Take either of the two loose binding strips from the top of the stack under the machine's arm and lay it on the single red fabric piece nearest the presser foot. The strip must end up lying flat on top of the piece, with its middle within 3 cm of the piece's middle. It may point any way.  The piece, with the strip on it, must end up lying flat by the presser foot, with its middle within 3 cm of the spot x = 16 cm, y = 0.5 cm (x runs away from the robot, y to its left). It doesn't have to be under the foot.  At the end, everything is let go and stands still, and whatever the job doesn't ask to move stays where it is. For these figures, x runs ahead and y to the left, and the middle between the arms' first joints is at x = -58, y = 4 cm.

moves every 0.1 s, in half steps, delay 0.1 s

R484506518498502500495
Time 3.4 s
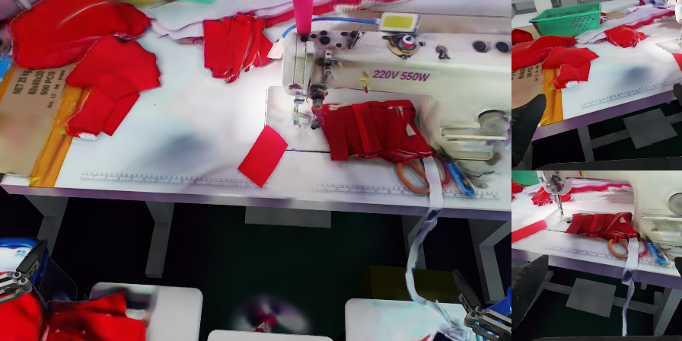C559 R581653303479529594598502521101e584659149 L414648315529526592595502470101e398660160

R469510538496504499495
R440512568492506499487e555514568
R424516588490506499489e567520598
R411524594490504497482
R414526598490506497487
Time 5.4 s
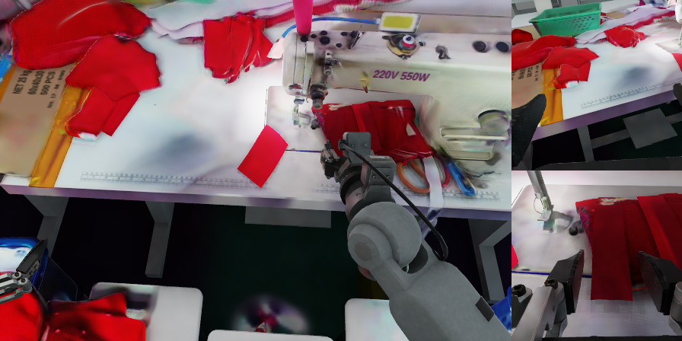C559 R541684374499553585600501501047e593661235 L414648315529526592595502470101e398660160

hold
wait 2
R502504504
R503508508
R503512508500502498500
R497512506e518474518
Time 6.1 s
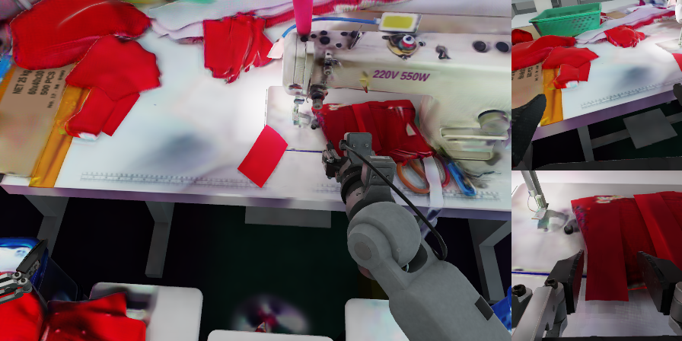C559 R543685375500553585600500500047e594660235 L414648315529526592595502470101e398660160

R495514505e524468517
R507512505
R502514504
R500514502
R498516500e511484507
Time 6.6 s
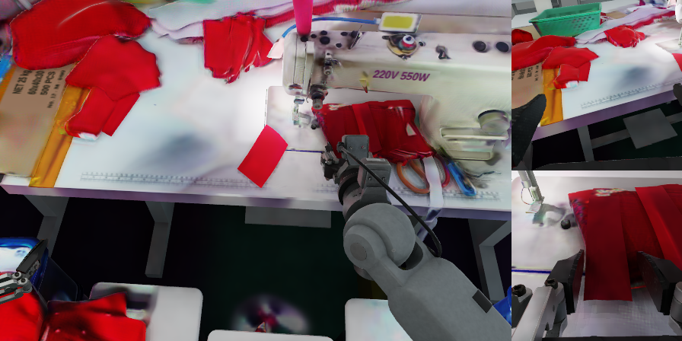C559 R543688376502553585600499499047e597657237 L414648315529526592595502470101e398660160

R494518499e513482508
R500500500500500500500
R500500500
hold
hold
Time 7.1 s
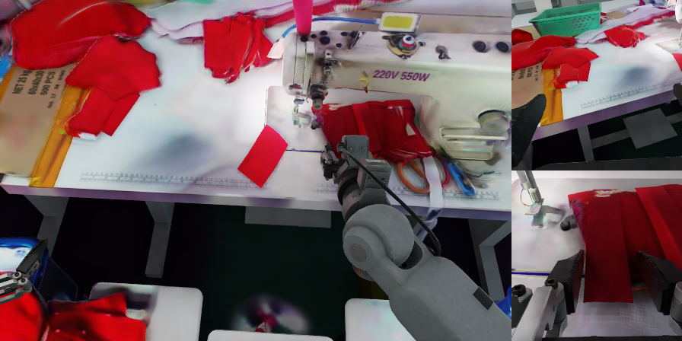C559 R543688376501552585600500499047e598655238 L414648315529526592595502470101e398660160

R500500500500500500476
R500500500500500500476
R498500500500498500482
R498500498500498500490
R498500498500500500490
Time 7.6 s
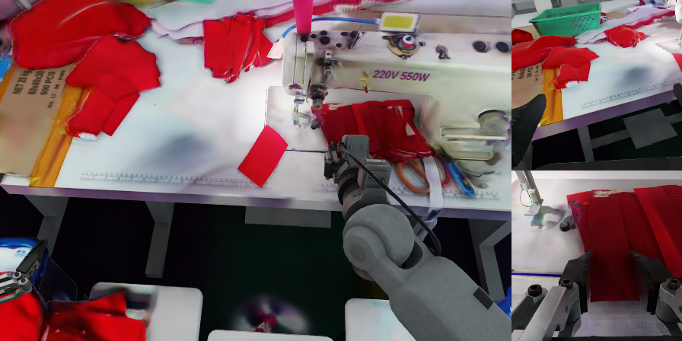C559 R543688376501552585600500499034e598655238 L414648315529526592595502470101e398660160

R498500500500500500490
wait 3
R495482493500502500490
R490466485500504500490
R462458467502510500490
R437462451502512500490
R405480450500510502490e453522524
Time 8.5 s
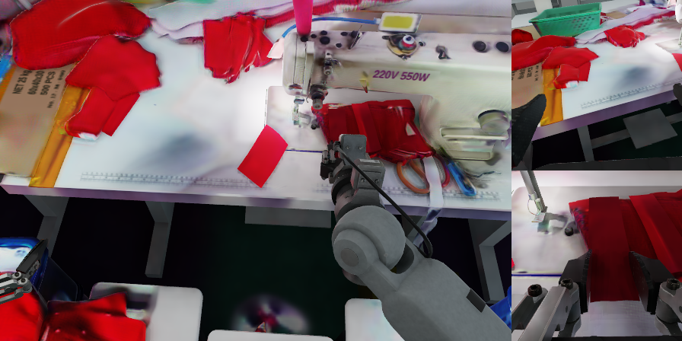C559 R537682370507552585600499492034e593657240 L414648315529526592595502470101e398660160

R406492459500512502490e442522532
R400498472500512502490
R401502480502512502490
R410510489502512500490
R417518496500512500490
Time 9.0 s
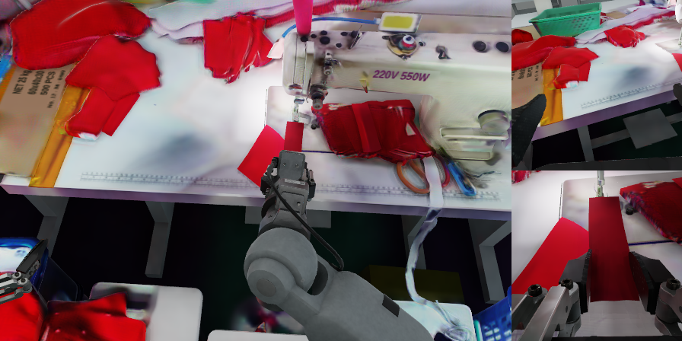C559 R515682363515552584598500482034e577664246 L414648315529526592595502470101e398660160

R436518504498510500490
R455520508500508500490
R481516508500508498490
R491516505
R501504504
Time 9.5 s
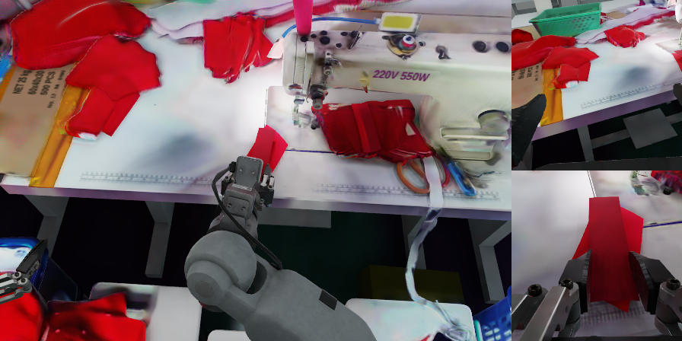C559 R502687364520553582597500476034e561666250 L414648315529526592595502470101e398660160

R504498503
R504496501
R504496501
R504496501
R504496501
R504496501
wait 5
R500506502502502502490
R499512504502504502490
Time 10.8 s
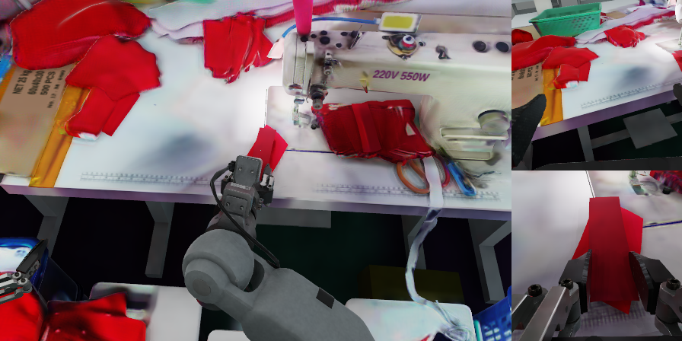C559 R502687364521552583597500475034e561666251 L414648315529526592595502470101e398660160

R496516502
R494518499498502500490
R496520501
R496518499
R498520498
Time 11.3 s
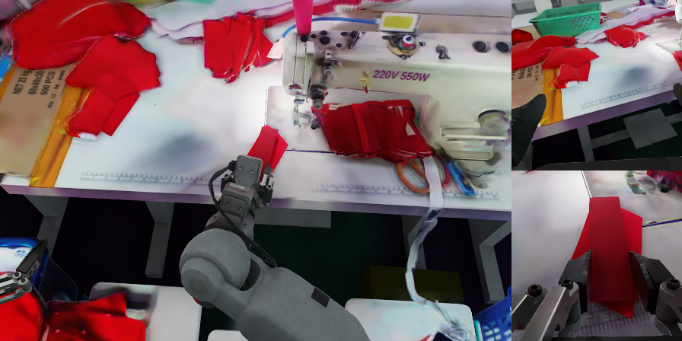C559 R503688365524552582596501472034e559666251 L414648315529526592595502470101e398660160

R494520499
R494524497
R494524497
R492524497
R494528499
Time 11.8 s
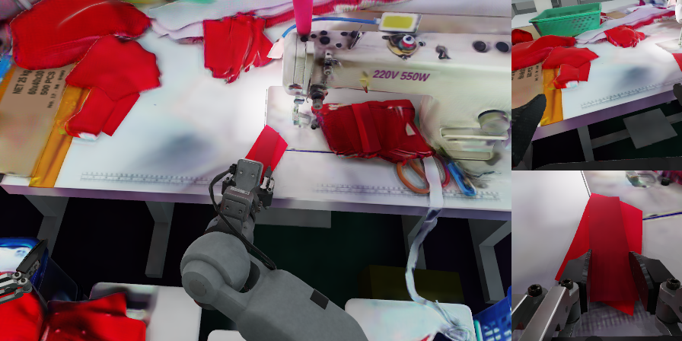C559 R503691365524551583596501471034e559667250 L414648315529526592595502470101e398660160

R500500500500500500490
R500500500
hold
hold
R498506500500500500514
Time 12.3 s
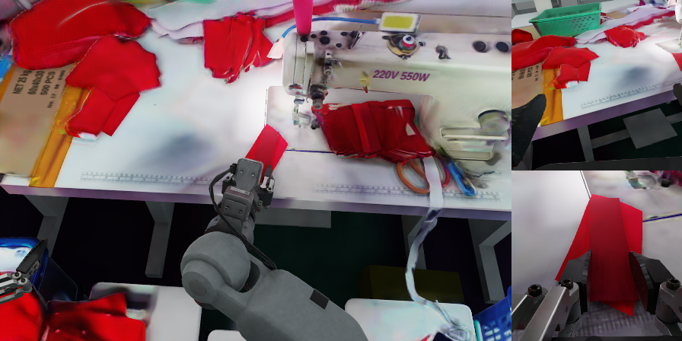C559 R503691366524551583596501471034e559667250 L414648315529526592595502470101e398660160

R498510500500500500509
R501508508500496500507
R504506514500492500500
R511506527500488500500
R512506535498484500500
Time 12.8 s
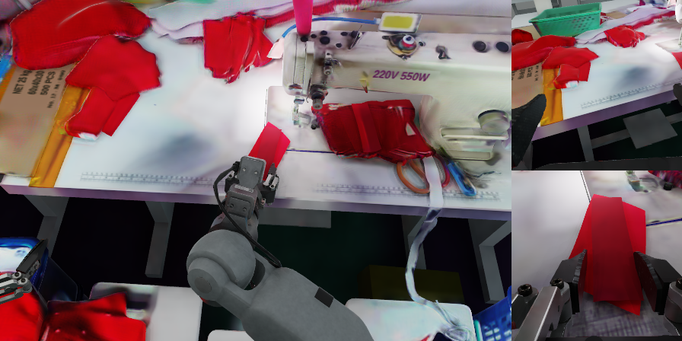C559 R504691369521550584597501475042e562666251 L414648315529526592595502470101e398660160

R519506538498484500500
R521506538500484500500
R519506538500484500500
R519506538498484498500e540472513
R516506532498488498500e532474514
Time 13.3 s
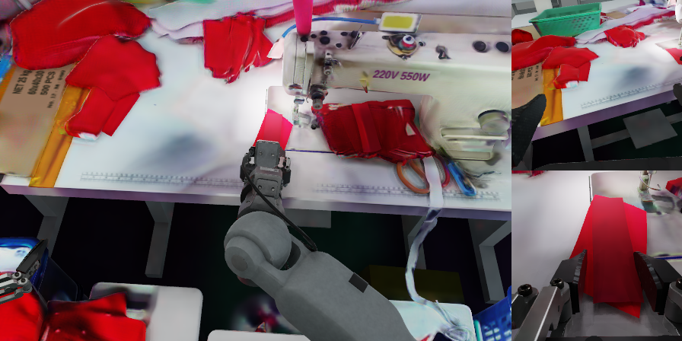C559 R508691378508550586599502489042e571662252 L414648315529526592595502470101e398660160

R513506525500490498500
R501506510500494500500
R500506502
R496506499
R496506499
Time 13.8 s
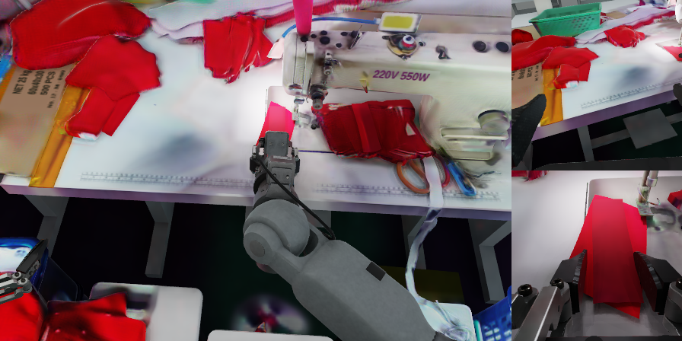C559 R510691381506550586600501493042e574658254 L414648315529526592595502470101e398660160

R496506499
R496506499
R496506499
R498506498
R498504498
